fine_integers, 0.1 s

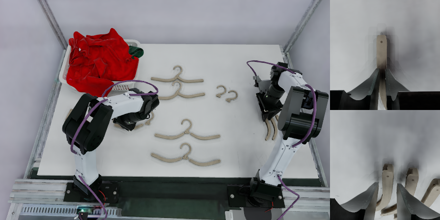R 334 -404 16, -1 0 -100, 23 -97 0, 24. L 276 221 21, 15 65 -74, 97 -24 -1, 11. Camera -156 15 947, 48 2 -87, 3 -100 -1
33364,-40360,1595,31183,3567,-203,2433,27630,22137,2104,-20347,-15779,-7698,1069

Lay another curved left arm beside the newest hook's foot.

33364,-40364,1598,31199,3573,-209,2426,27673,21863,2209,-20400,-15928,-7713,0
